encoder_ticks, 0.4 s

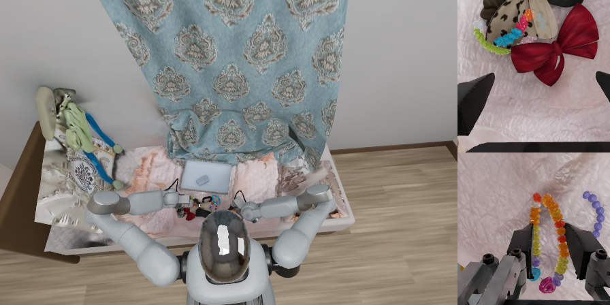R joints 4 46 -85 114 100 -24 44, 343 -76 54, 28 20 -94, 60 -80 1, 30. L joints -36 -41 113 -105 -36 27 19, 396 247 73, 13 -9 -99, -99 6 -13, 95. Camera -99 -12 1493, 53 -3 -85, -8 -100 -1
2094,2576,1077,3340,3180,1776,2550,30,1637,1580,3336,849,1635,2354,2269,95

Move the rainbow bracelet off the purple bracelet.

2047,2614,1061,3299,3151,1813,2552,19,1637,1580,3336,849,1635,2354,2269,95
